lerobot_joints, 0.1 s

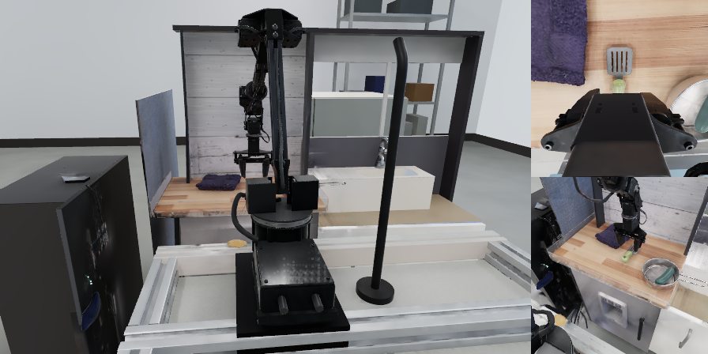R joints 5 18 15 3 52 4, 340 23 54, 1 0 -100, -4 -100 0, 43. Camera -476 69 301, 95 -9 -30, -9 -100 1
{"j1.pos": 4.6, "j2.pos": 18.3, "j3.pos": 14.9, "j4.pos": 2.7, "j5.pos": 51.8, "j6.pos": 4.0, "grip.pos": 84}

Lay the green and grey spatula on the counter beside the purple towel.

{"j1.pos": 4.9, "j2.pos": 21.2, "j3.pos": 15.1, "j4.pos": 2.7, "j5.pos": 50.1, "j6.pos": 4.3, "grip.pos": 82}
